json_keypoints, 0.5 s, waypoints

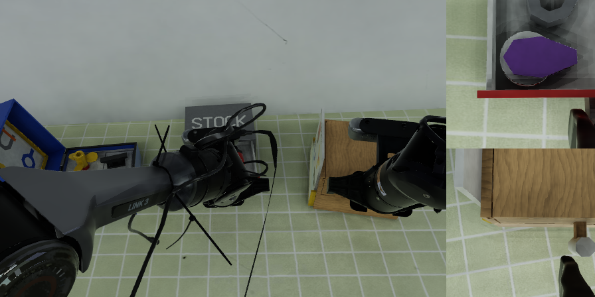R 345 -166 101, 43 -8 -90, -19 -98 0, 28. L 403 58 45, 47 1 -88, 3 -100 0, 14. Camera 24 42 581, 67 2 -74, -1 -100 -4
{"right": {"points": [293.4, -156.4, 209.3, 349.7, -142.4, 101.5, 340.8, -189.3, 101.4]}, "left": {"points": [346.9, 56.3, 151.3, 404.0, 40.7, 45.5, 402.9, 74.7, 45.4]}}

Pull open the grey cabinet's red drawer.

{"right": {"points": [293.4, -156.4, 209.3, 349.8, -142.2, 101.6, 340.7, -189.9, 101.5]}, "left": {"points": [337.0, 55.8, 151.2, 393.9, 43.3, 45.3, 392.8, 71.6, 45.2]}}
